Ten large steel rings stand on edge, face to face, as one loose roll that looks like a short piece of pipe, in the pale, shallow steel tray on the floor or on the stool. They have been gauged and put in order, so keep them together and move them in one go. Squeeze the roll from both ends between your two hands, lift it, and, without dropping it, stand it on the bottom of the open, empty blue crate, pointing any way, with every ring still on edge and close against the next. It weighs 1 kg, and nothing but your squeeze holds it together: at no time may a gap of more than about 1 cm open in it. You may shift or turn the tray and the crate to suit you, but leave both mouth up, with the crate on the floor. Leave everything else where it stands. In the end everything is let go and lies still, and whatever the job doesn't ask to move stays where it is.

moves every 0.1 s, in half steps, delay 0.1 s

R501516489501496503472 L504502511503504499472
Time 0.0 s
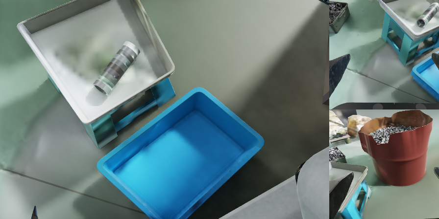C573 R578680384431527567570502571102e688688269 L421712266489557582599505511102e494686143

R503532479503492504472 L506504523507510499472
R503560466505488507479e495474424 L512510544512518495479e459482506
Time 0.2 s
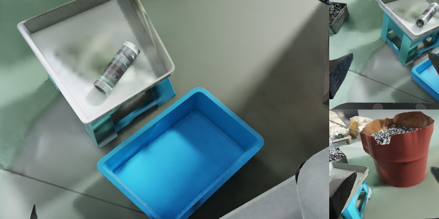C573 R578681383429525566569501573088e688688266 L422713267490556582600505509087e493685143

R500574455507484508494e492468416 L515514556514522494495e443480512
R497600443505480507500 L517528569515526492500
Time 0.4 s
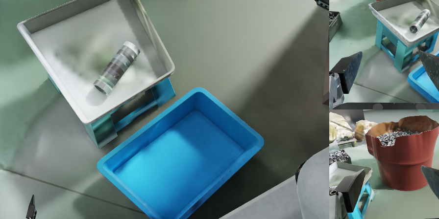C573 R577686379425520563564500576075e687686259 L423713272497551586600503501074e488685144

R492604440511476510500 L519532579517528488500
R480608441513474509500 L520530590517528488500
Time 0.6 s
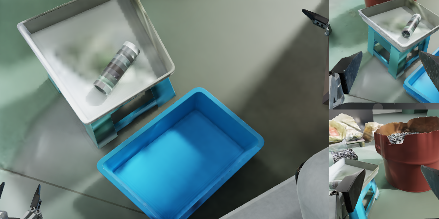C573 R576694373420515557558497582075e686684252 L426716280507546588600500492074e480684146

R472606444514474507500 L519532597515528487500
R453598446515474505500 L518536598512526488500
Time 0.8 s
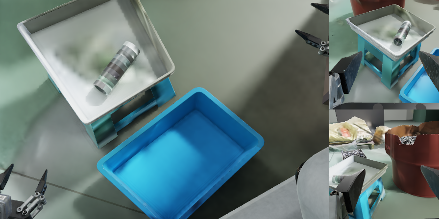C573 R574704367414509550550493586075e685685251 L428719289518540590598497481074e470684151

R443592452519474503500 L515540597508522488500
R429582458521472499500 L515542597504520488500
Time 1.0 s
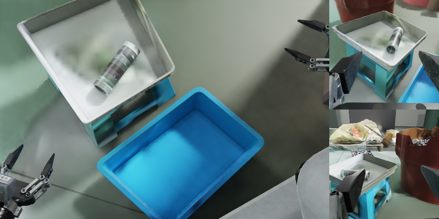C573 R569713362409505542541487590075e686686255 L431722299528535589596494472074e459682159

R421576465522474495500 L515542597503520490500
R409564473523474494500 L512546593497518492500
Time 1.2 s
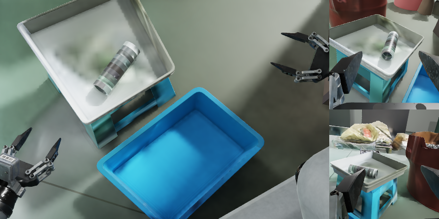C573 R561721357406503533532479592075e686690263 L433725310537532587593490464074e447677168

R404556477524474492500 L509552589493514492500
R399546488524474487500 L511554590489514495500
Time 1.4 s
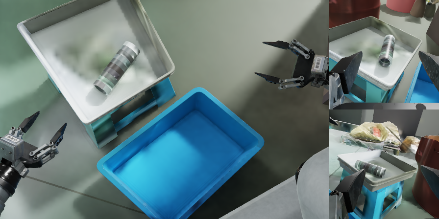C573 R552727354403503525523470593075e686695274 L435728320543530585590487459074e436667183

R395542495523474485500 L516566586483514498500
R394534503524476483500 L517570582478512500500
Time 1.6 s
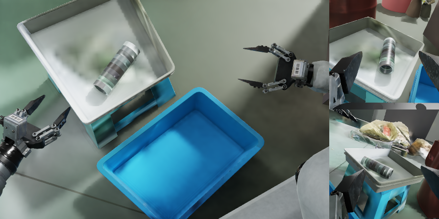C573 R542732353402507516512461591075e683700284 L436732330548532582588484455074e428656201

R391530509522476482500e437578587 L520562586477510502500
R392522516521476479500 L524556583472510506500
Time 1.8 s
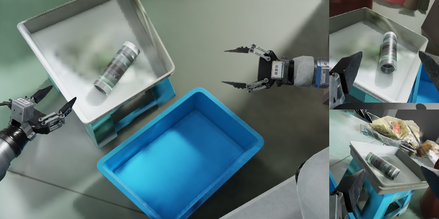C573 R531737353401513508501453588075e678706294 L438738339551538577586480453074e425652216

R394516521520478478500 L524552579469510509500
R397512527519480476500 L520540563469508514500
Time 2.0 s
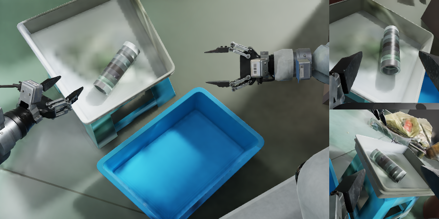C573 R521740354402521501490447584075e670714302 L441744347553547571585477452074e425651229

R401514529515480474500 L519534552471508519500
R404510535514480471500 L519524534472508520500
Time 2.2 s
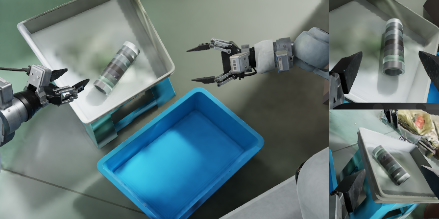C573 R513742356404528497481445581075e664719309 L443747352553555565584476452074e426649237

R410512538514480471500 L518512531473508522500
R415510541512480470500 L514508521473506522500
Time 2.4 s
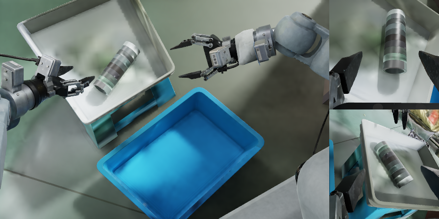C573 R504744358408538492469444577075e653723319 L446751355551565557584476452074e428646245

R421514543511482470500 L517504515475508523500
R426512546509482469500 L517500506474510525500
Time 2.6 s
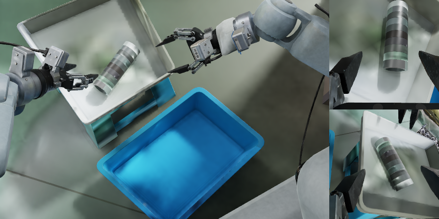C573 R494746362415551486455445570075e638723331 L448753357545576546585478453074e431642252

R430514546507484468500 L519498503476510526500
R438516549508484466500 L519496498479510525500
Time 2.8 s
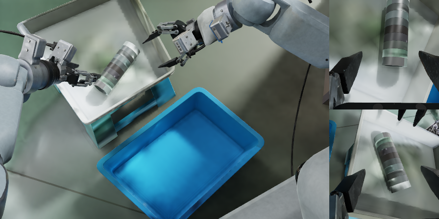C573 R487748366423561482444449565075e625720339 L450754357540584537586481452074e434638258

R443516548506484465500 L521496490477512524500
R450516547504486469500 L519494489478512522500
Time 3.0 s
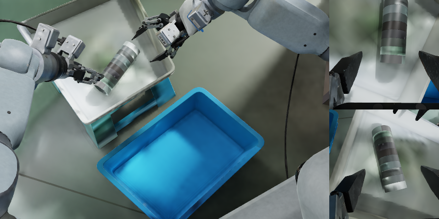C573 R482749369430568479437453562075e616717345 L451754357535588531586483451074e437635261

R457514546503488470500 L518492491482512522500
R470516539502492474500e416426534 L512492488487510518500
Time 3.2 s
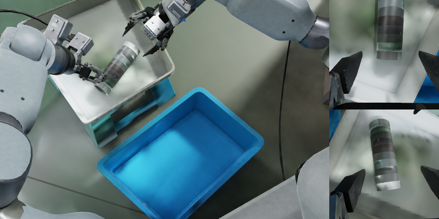C573 R476751374441577476427461556075e601709351 L454754355527594520584487448074e442631267

R475510532502494479500e432428529 L512492490488508514500e546462538
R488512528503496486500 L505494494490504511500e545466536
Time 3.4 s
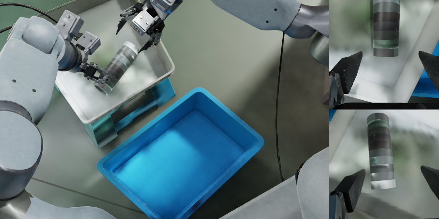C573 R473753377448582475422467554075e593703354 L455754354522596515584489446074e446628270

R492508516500496491500 L502494496494504508500
R498506508e488476507 L497496496
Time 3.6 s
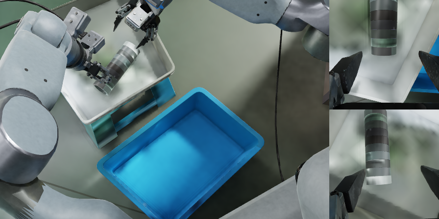C573 R472753379452584475420470552075e588698355 L456753353519597511583490445074e449625274

Re498482508 L498496499
R503500504 L499494502
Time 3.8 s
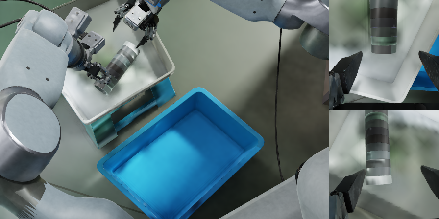C573 R471754379454585473419472552075e587696356 L456753353519598511583490445074e450625274

R504502502 L499494502
L499496502
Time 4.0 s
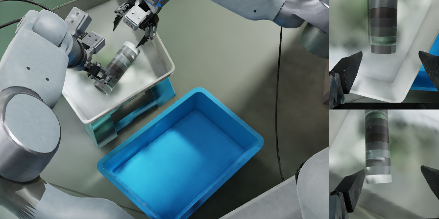C573 R471754379454585474419472551075e587696356 L456753353518598511583490445074e450624274

hold
hold
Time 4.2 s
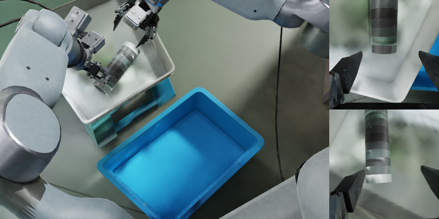C573 R471754379454585474419472552075e587696356 L456753353518598511583491445074e450624274

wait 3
R500522500498500499500 L500522500502500505500
R500544500494500499500 L499546502504500511500
R503574499488498496500 L507576499505502512500
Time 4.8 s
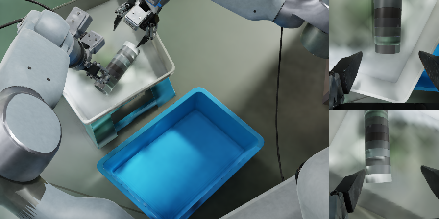C573 R471756380454585473419472552075e586696356 L455754354514598513583495445074e450625274

R504590500487500496500e470506489 L514600494504502511500
R506582501493502496500e479502494 L516592490e506542534
